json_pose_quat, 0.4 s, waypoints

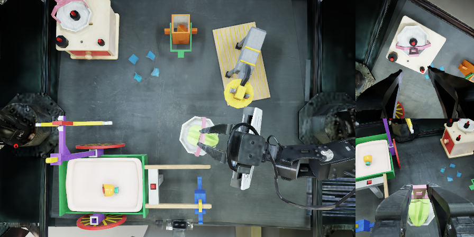R -28 -48 302, 16 85 -50, 98 -18 -1, 18. L 300 293 295, 11 7 -99, 49 -87 -1, 36. Camera -3 0 852, 3 1 -100, 0 -100 -1
{"right": {"position": [-0.028, -0.048, 0.302], "rotation": [0.323, -0.667, -0.551, -0.384], "gripper": 0.018}, "left": {"position": [0.300, 0.293, 0.295], "rotation": [0.021, -0.966, -0.252, -0.061], "gripper": 0.036}}

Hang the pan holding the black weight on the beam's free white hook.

{"right": {"position": [-0.028, -0.047, 0.302], "rotation": [0.318, -0.669, -0.550, -0.385], "gripper": 0.005}, "left": {"position": [0.303, 0.295, 0.279], "rotation": [0.017, -0.966, -0.252, -0.062]}}
